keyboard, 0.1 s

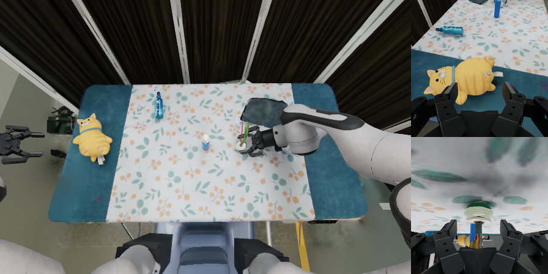R 166 818 277, -83 55 -4, 5 0 -100, 63. L -619 663 225, 76 62 20, 25 1 -97, 65. Camera 854, 0 93 36, 100 0 0

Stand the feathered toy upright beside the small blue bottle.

R> d5 r1 z7
